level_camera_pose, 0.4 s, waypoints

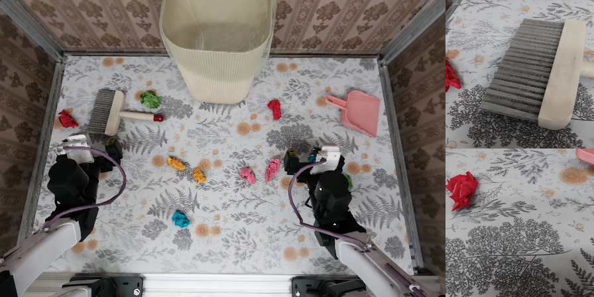R 248 666 162, 4 46 89, 100 -3 -4, 95. L -374 667 189, -21 43 88, 98 6 20, 95. Camera 750, 0 97 25, 100 0 0
R562667291504546589600497496095 L407667297479543588598506520095

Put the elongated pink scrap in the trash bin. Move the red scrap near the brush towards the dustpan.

R545662282523576560592502461070 L387664312446561558573500568070
